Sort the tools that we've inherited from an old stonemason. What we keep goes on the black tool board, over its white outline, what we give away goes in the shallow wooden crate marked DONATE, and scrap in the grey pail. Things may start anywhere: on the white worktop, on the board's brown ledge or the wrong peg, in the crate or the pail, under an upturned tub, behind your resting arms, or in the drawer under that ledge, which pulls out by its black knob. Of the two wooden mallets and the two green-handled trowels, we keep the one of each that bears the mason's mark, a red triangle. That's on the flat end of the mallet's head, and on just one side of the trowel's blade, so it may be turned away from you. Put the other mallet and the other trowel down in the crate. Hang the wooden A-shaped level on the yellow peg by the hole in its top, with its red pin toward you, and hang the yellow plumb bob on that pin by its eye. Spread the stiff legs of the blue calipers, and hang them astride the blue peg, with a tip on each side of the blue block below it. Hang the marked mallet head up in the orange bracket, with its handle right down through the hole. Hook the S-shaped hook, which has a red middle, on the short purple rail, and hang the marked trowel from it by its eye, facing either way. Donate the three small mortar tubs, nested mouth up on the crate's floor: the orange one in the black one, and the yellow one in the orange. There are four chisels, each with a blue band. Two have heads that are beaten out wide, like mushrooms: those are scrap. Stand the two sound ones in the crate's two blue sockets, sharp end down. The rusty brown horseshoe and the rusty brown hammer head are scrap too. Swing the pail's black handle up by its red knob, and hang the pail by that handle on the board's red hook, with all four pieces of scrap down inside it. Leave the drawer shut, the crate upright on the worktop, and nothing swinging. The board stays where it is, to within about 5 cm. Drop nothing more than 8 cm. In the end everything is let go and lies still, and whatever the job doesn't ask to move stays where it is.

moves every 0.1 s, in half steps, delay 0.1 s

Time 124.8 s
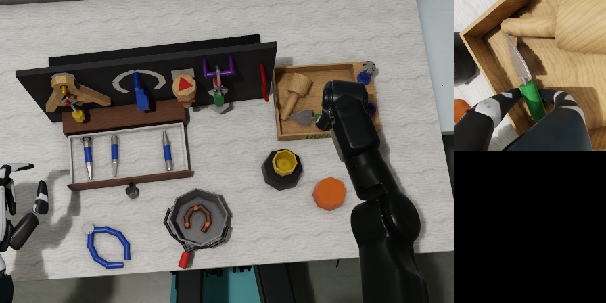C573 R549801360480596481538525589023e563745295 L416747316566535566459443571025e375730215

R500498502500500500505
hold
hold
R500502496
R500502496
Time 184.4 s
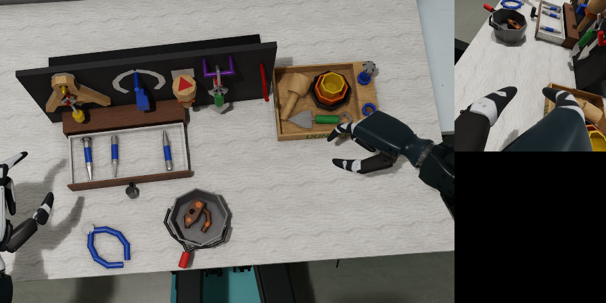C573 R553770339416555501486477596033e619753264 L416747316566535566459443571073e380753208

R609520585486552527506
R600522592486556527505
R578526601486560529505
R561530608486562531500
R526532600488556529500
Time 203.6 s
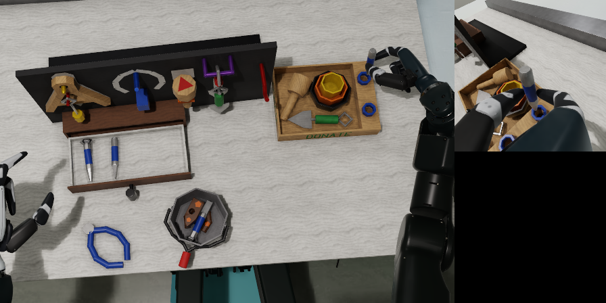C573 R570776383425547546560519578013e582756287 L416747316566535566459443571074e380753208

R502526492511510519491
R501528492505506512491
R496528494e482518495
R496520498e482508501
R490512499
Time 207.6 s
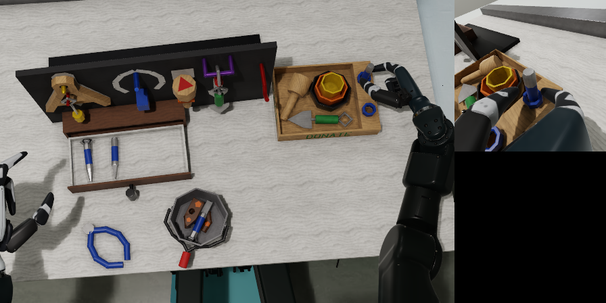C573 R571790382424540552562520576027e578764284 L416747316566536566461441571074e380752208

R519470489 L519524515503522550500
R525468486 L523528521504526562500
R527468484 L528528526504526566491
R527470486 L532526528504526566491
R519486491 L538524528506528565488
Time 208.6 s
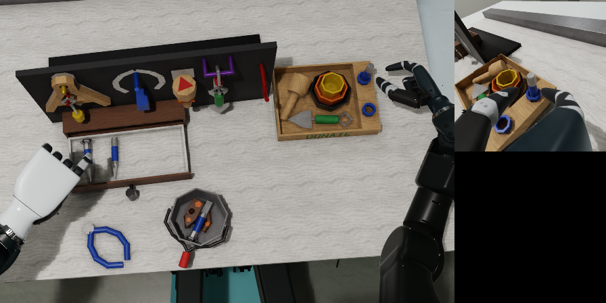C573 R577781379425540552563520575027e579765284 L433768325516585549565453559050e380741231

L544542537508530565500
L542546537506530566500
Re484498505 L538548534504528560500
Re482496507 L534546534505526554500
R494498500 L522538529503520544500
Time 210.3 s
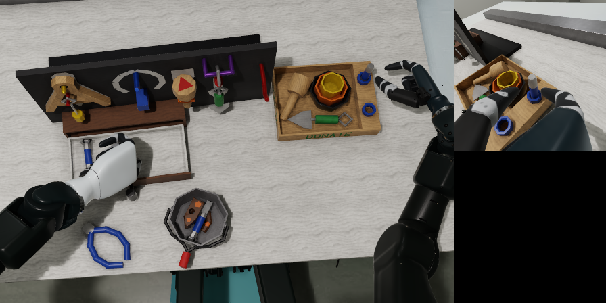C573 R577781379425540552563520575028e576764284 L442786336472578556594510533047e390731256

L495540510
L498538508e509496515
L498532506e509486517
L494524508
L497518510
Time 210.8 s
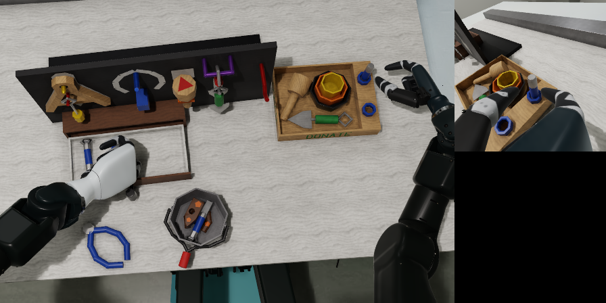C573 R577781379425540552563520575028e576764284 L440795337472579555594510533047e392732259

L499518510
L500516506502500500484e509488515
L498514502500500500484e509482515
L496508502500502502480
L494506504500500502487
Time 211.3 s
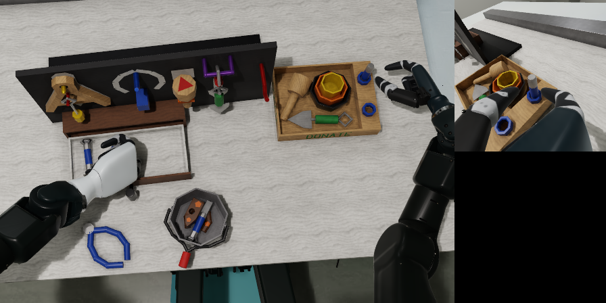C573 R577781379425540552563520575028e576764284 L440797339473578556594509533023e393730261

L496506502500498502479
L498506502500500500486
L498504500500500500489e505488508
L498504500500500500489e505486508
L498504498500500502489
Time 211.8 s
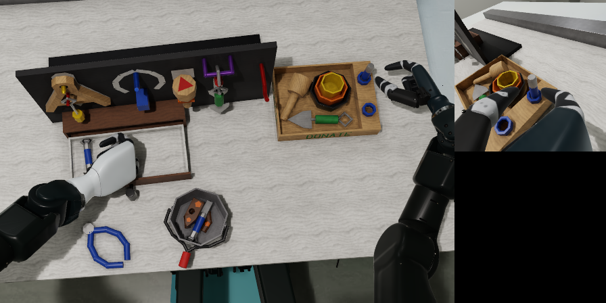C573 R577781379425540552563520575028e576764284 L440797339473578556594508533015e394729262

hold
L500504498
hold
hold
hold
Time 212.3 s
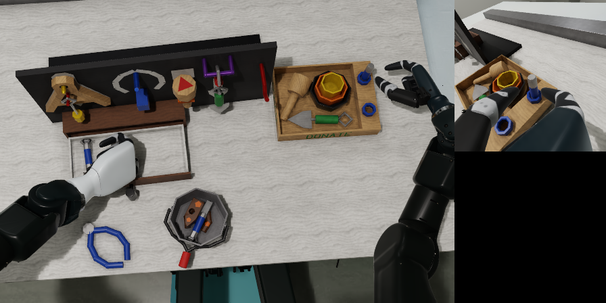C573 R577781379425540552563520575028e576764284 L440797339473578556594509533015e394729262

hold
hold
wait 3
R491480483501492512500 L500486500
R482460467500486524500 L500468504
R475444450503478540505 L500452504
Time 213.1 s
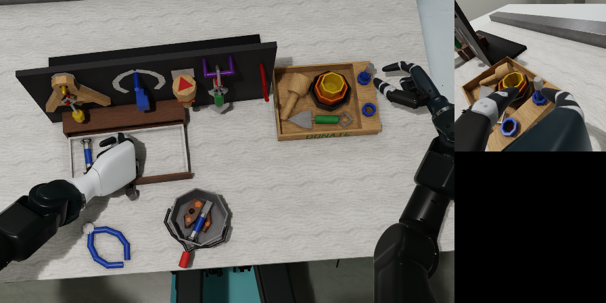C573 R575778377420536548558524578028e577764284 L440797339472579555594510533015e394728262

R468440442503472552505 L499440510
R466448440500468556507 L514422507512510493490
R463452444500468558506 L530410502519518489490e487450487
R457458445500468558507 L559398488527532482490e485456481
R460478441497466552506 L581388479533542478490
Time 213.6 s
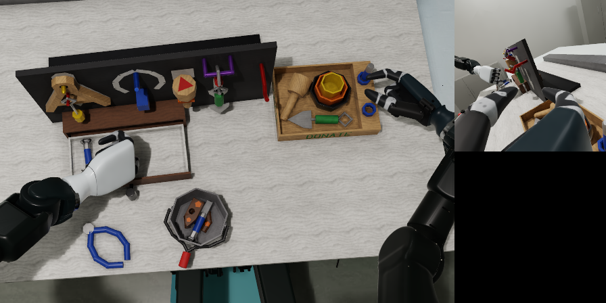C573 R562758362403484520513538592032e579767282 L445783337484576563597502522015e392721260

R454486439495466554508 L600396470534544474490
R446484438495466554507 L608406467534544474490
R428482433495466552509 L617416463534544474490
R410482428495466552507 L621428459532546474490
R396480425496474538508 L625434456532548474490
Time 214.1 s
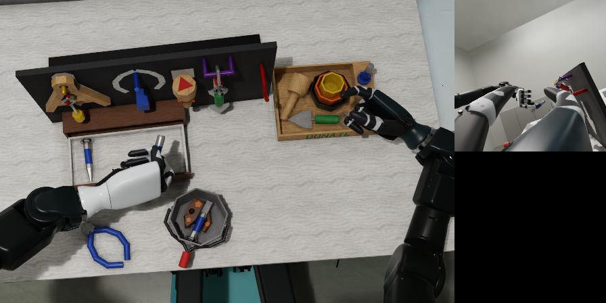C573 R548748346421439493467532589039e582775275 L470764328524556579597483482015e392722260

R390486427495484520507 L625438458532548474490e530564530
R395502421496492502506 L611444461532546474490e534576528
R404502426496498498505 L594450470528542472490
R412498434e503534456 L567462482523532477490
R416498441 L551466489521526483490
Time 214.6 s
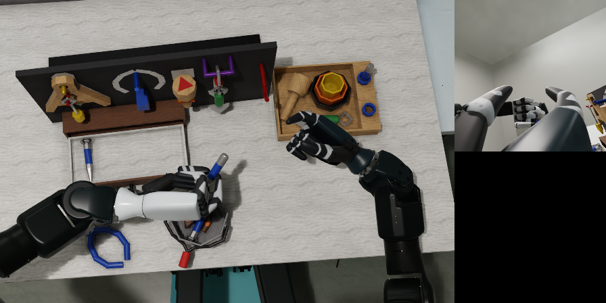C573 R522742330427432489459530586043e581786264 L495754318562529573578474443015e399733266

R439500458 L526474496513514489490e520546505
R450500467 L508482502506504494490e506544492
R471504482e504502494 L498488504
R488504493e514498499 L496490504
R500506500 L498488502
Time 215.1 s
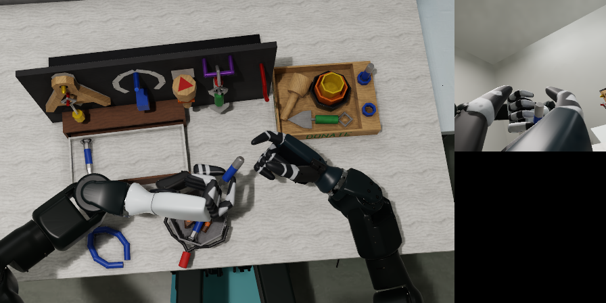C573 R512741324428432488458530586044e578789260 L499752317567523570574474438015e403740268

R504502502 L498488502
L498490502
L498494502
hold
hold
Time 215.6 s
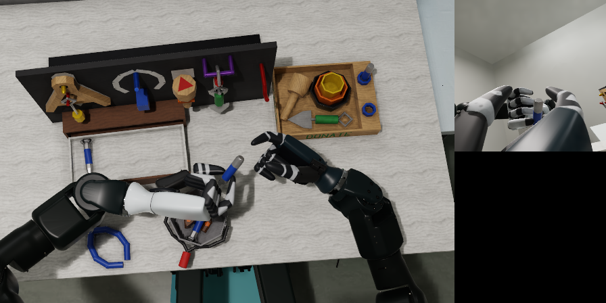C573 R512742324427432489458530586044e579789260 L499751317568522570573474437015e403740268

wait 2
R484512497500498498500
R468524492500498496500
R463526490
R463522490500498498500e508494504
R464518492e515490509
R468518494
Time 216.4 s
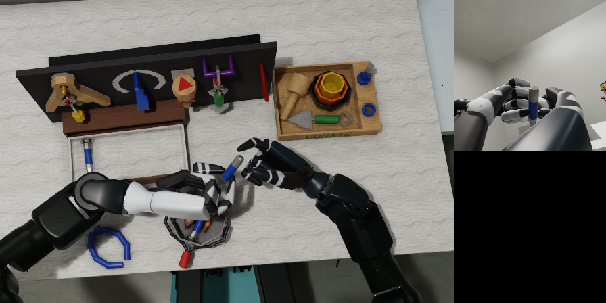C573 R504747321426434488457531585044e579789260 L499751317568522570573474437015e403740268

R486502499500500498485
R492494498500498500485
R492492496500498500475e523482513
R492490494500498500483e529480516
R496494496504500496480
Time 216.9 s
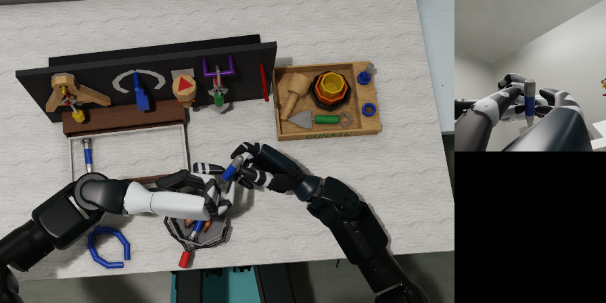C573 R502747320427433488457532584016e581787261 L499751317568522570573474437015e403740268

R502494500504502498487
R500496502502500500491
R500496500502500500491e512490507
R500496500502500500491e512490507
R502496502
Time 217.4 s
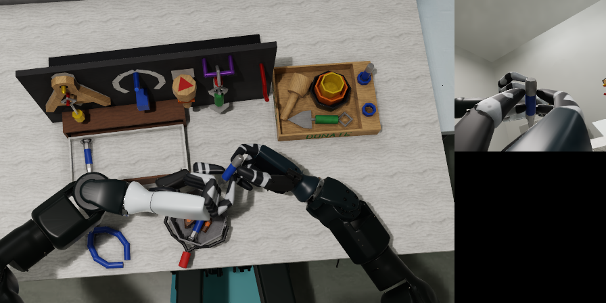C573 R502746320426434487457532585013e583786263 L499751317568522570573474437015e403740268

hold
hold
hold
hold
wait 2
L500500498500500500514
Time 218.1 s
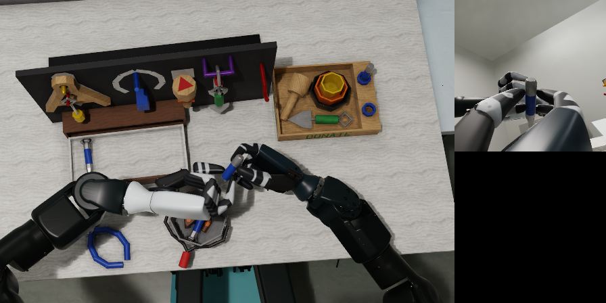C573 R502746321426434487457531585013e584785263 L499750317568522570573474437015e403740268

L500500498500500500511
L498498498500500500519
Re514490507 L498498498500500500514e499524490
Re514490507 L500498496500500500509e501524492
L502498496
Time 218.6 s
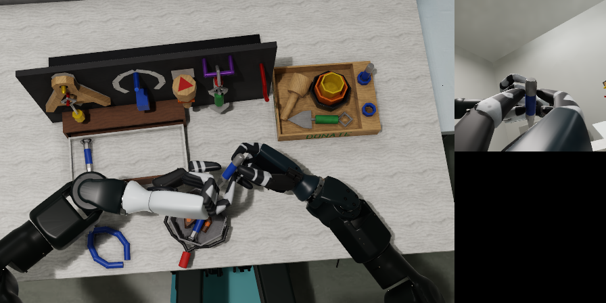C573 R502746321426434487457531585013e585784264 L498750318567522571574475438027e402741267

L499492490
L493482486
L483466477
L476456472
R525506516503514488491 L456452473487494485500e461502457
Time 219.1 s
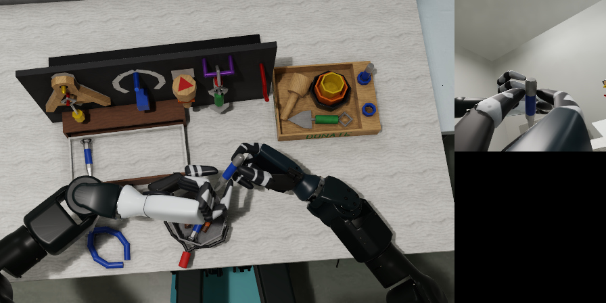C573 R502746321426434487457531585013e587783264 L496747314568523570574474437027e399741264

R550510531507526476491e564472498 L437454476472488472500e454522439
R589514552512536467491e593454494 L419478481458484461500
R614518565513542459491 L411494484453480457500
R628514574513544459491 L404506492451478455500
R630512574512542461491 L402512494451480455500
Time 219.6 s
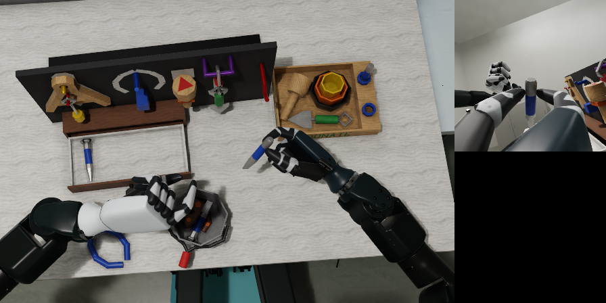C573 R521749333411455507492531595013e601775263 L477736311566524571564433463027e389745248

R628516574512538463491 L400520496451480457500e473540412
R627518576510538465491 L400522498453480457500e477540412
R627522576510540465491 L400526500451480455500
R626526574512540465491 L400530502451480457500
R620536572512540465491 L404530500451480457500
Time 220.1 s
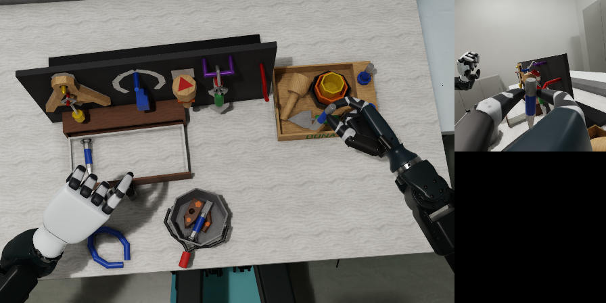C573 R547754349407479531527520594013e613766261 L455738312564527572536407502027e383751232

R616544569510540465491 L406530502451480457500e486508431
R595550556510536469491 L410530502451482457500e490504437
R577556547508534470491 L412530502453482457500
R544556527503520482491 L418526503453482457500
R517554511501510492491 L424522503453482457500
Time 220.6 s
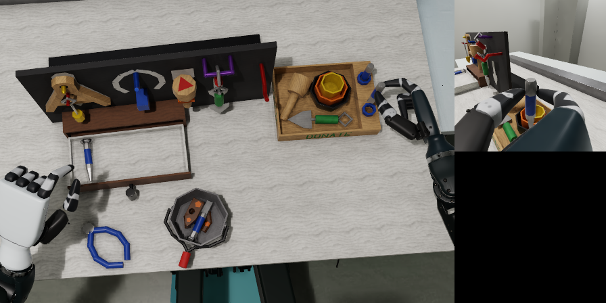C573 R572766365420500559559499580013e616764260 L429744315565532570489414549027e379749217

R500536502 L438516500456482461500
R494522498 L446512499460484467500
R496508498 L464506498470488474500
R498504498 L472502498477490481500e495486484
L490500497489496489500
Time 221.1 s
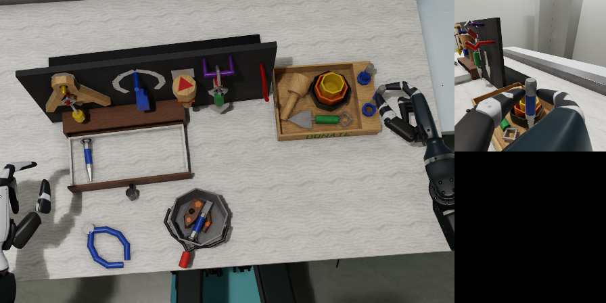C573 R572770365420501561561498580013e614765260 L417747316565534567461439569027e377744211

L498500496
L502502498
hold
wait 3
R500506500
R500512500
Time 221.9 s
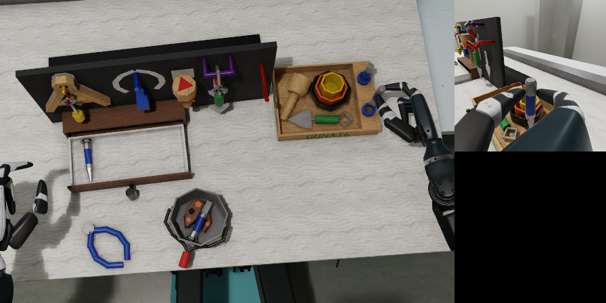C573 R572771365420501561561498580013e614766260 L416747316565535567458442570027e377743210

R500518500
R500522500
R498520500
R498516500
R498514500
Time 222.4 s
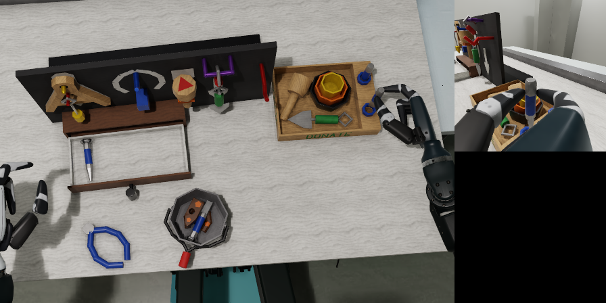C573 R572774365421501561561498579013e613767260 L416747316566535567459442570027e377743210

R500512500
R500512500
R498514498
R498520498
R498526500
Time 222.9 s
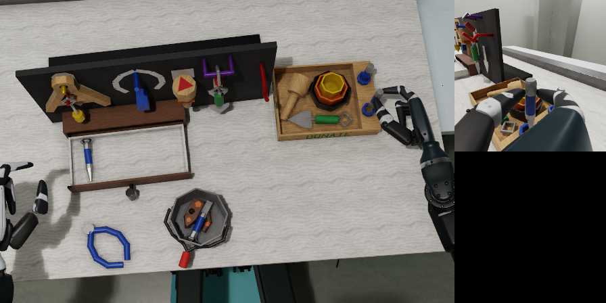C573 R573776365421500561561497579013e612768260 L416747316566535567459442570027e377743210

R498520500
R498512500
R498504498
hold
hold
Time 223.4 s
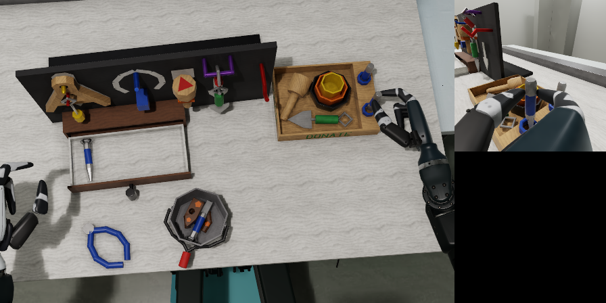C573 R572779365421501561561498579013e611769260 L416747316566535567459442570027e377743210

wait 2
R500508500
R500516500
R500520500
R498524500
R498522500
R498522500
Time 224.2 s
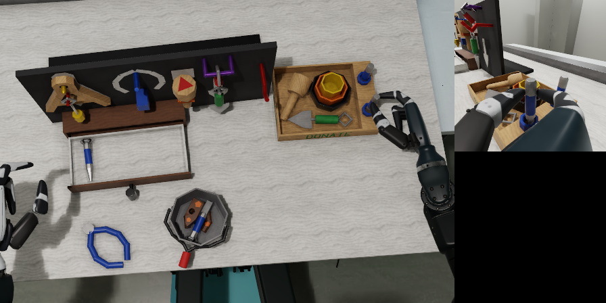C573 R572782365420501561561498579013e610770260 L416747316566535567459442570027e377743210

R498514500
R500508500e490512497
R500506500500500500514e490512497
R504504500500500502513
R506504498500500502522
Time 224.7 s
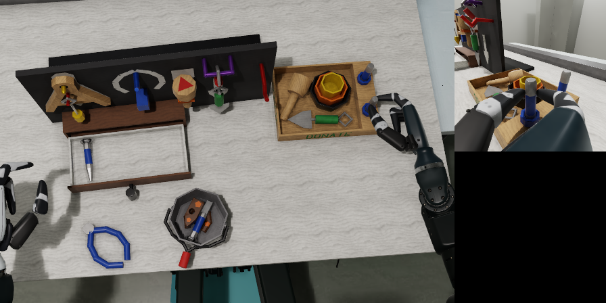C573 R572785365420501560560498580015e608772260 L416747316566535567459442570027e377743210

R508500501500500500516
R506500500500502500510
R506500500
hold
R504500500
R504498502
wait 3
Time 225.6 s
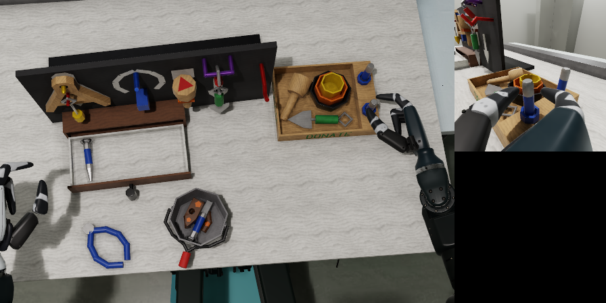C573 R573785364420501560560498580027e609772259 L416747316566535567459442570027e377742211

R506492496 L504508504501508518500
R513484491 L505514508500516538500
R523474483 L505522518498522556500
R531470480 L506522524500526566500
R533470480 L510524531500528568500
R533472480 L512522533502528566500
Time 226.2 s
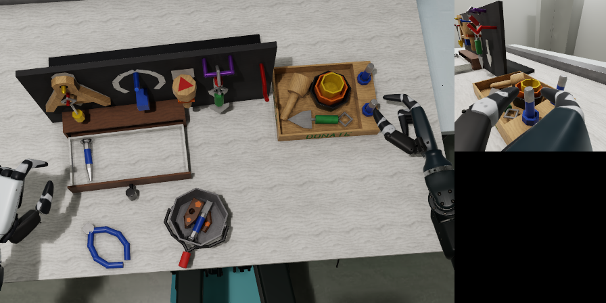C573 R576779361420501560560497580027e613771256 L420755319554565554505434575028e376737216

R521486487 L516522535502528566500
R512496495e502504492 L518522537502528566500
R504502498 L520522539502528566500
R496506498 L524526540502530566500
R494508496 L525530542502530566505
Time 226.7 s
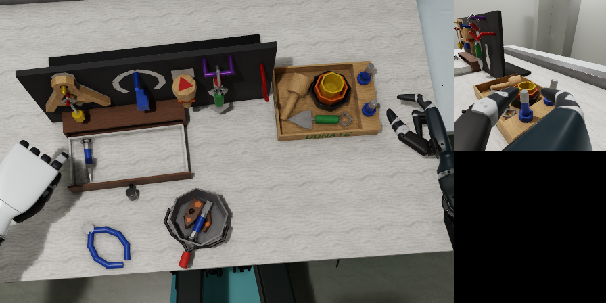C573 R580776360421501561561497579028e616769254 L423764325523587544554451569028e377733228

R496506498 L525532542502530564505e521454581
R498502498 L523538542502532566500e527436586
R498502500 L519540541502532568500
L519540541502530564500
L518544539502528560500
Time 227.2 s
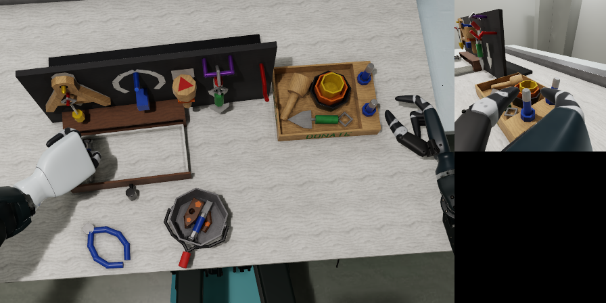C573 R580777360421501561561497579028e615770254 L427779333477587544588499548029e384724247

L512538531501522548500
L509532523500518538500
L503514514501510520500
L499502508502502506500
L498496506
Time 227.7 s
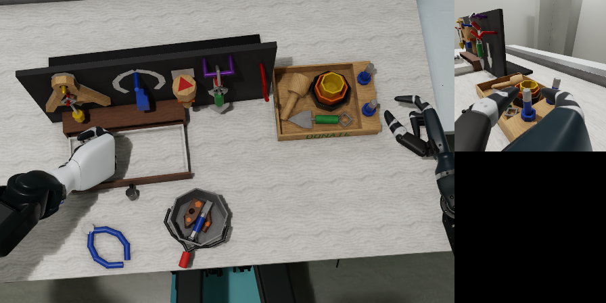C573 R579777360420501561561497580028e615770254 L429786337462579548590522537029e390720258

L496496504
L496498504
L496498504
L498498502
hold
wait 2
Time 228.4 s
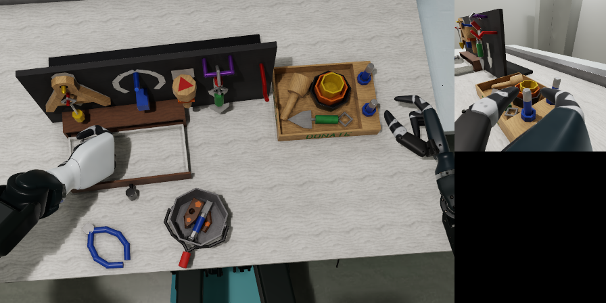C573 R579777360420501561561497580028e615770254 L429786338461579548590522537029e391720259

hold
L496514506
L491530509
L492540507
L496542502e515500519
L496536502e517490521
L496526506
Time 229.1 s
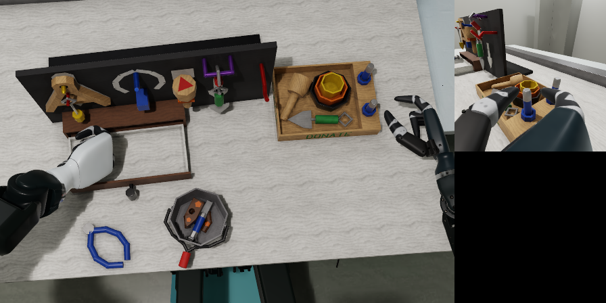C573 R579777360420501561561497580028e615770254 L426793339461579547590522538029e392721261

L498520508
L500522506
L498520502498502500493e513494515
L498518500498502502493e515488517
L498508502498502502488
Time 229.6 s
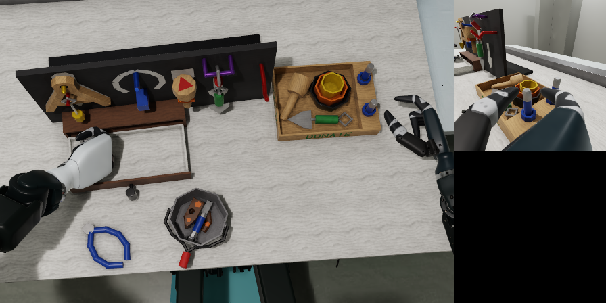C573 R579777360420501561561497580028e615770254 L426797341461579548590522538029e394721263

L498508502498500502489
L498506500498500500481
L500506498498500500486
L500504498498500500490e507490508
L502504498500500500490e507488508
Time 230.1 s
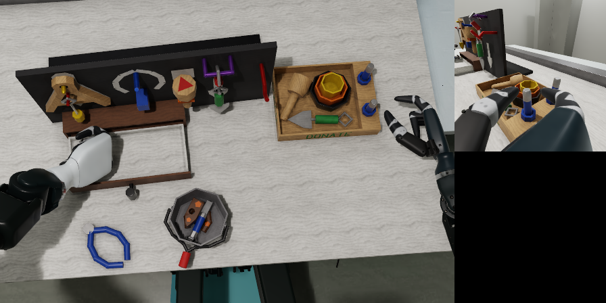C573 R579777360420501561561497580028e615770254 L425797341461579548590522538014e396720265

L500506498500502502490
L502504496
L502502498
L502504498
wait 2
L502502498
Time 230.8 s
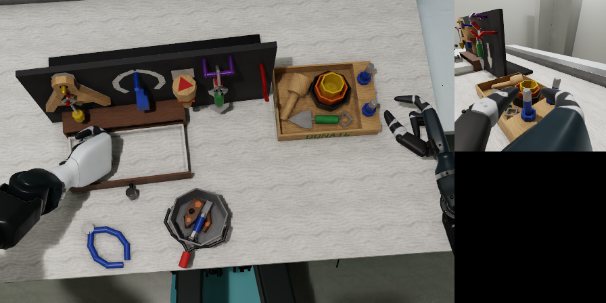C573 R579777360420501561561497580028e615770254 L425797342460578548590523537014e396718265

hold
L500488498
L500474500
L500458500
L498442506
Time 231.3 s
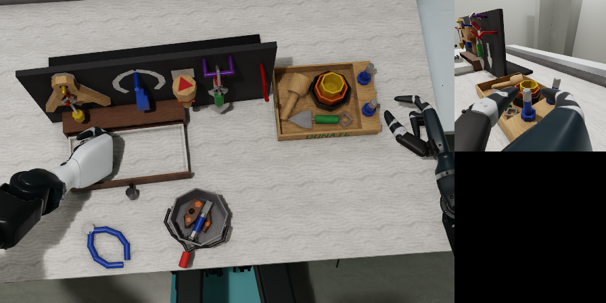C573 R579777360420501561561497580028e615770254 L426795340461579547590523536014e397716265

L518436501504508498490e502448496
L540436495506518498490e506444498
L579438481510532499490
L606442469512540497490
L623454456510542495490
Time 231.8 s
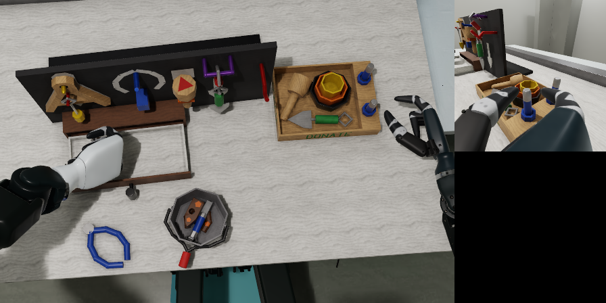C573 R579777360420501561561497580028e615770254 L436785337469578555595522523014e397708265

L623462450510540495490
L624472446510538497490
L628478442510538495490
L626488438510540495490
L620496433510542495490
